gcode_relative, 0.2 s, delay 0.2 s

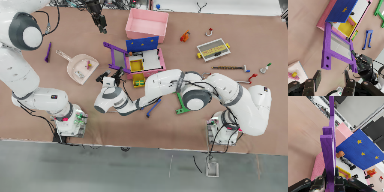R 295 189 155, 91 -19 -37, 15 -69 70, 13. L 468 295 314, -50 -23 -83, -56 -65 52, 44. Camera -207 10 1090, 32 1 -95, 5 -100 1

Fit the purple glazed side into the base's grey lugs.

T1 G91 G1 X1.2 Y-5.2 Z2.7 A4.6 B1.1 C-0.1 S0.4
T2 G91 G1 X0.0 Y0.0 Z0.0 A0.0 B0.0 C0.0 S44.8
